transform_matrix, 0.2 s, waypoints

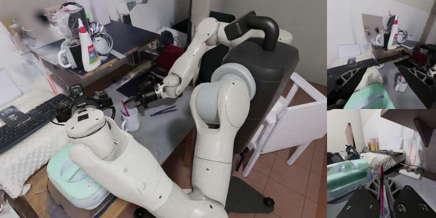R 456 181 147, 50 85 -16, 86 -51 -2, 6. L 357 399 378, 88 -39 -28, -39 -92 2, 82. Camera -131 574 752, 48 -55 -68, -76 -65 -2
right matrix: 0.095 0.862 0.497 0.456 0.131 -0.506 0.852 0.181 0.987 -0.016 -0.161 0.147; gripper: 0.006
left matrix: 0.264 -0.394 0.880 0.357 -0.088 -0.919 -0.385 0.399 0.960 0.024 -0.277 0.378; gripper: 0.082

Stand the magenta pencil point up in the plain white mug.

right matrix: 0.087 0.866 0.493 0.453 0.134 -0.500 0.855 0.176 0.987 -0.008 -0.159 0.126; gripper: 0.000
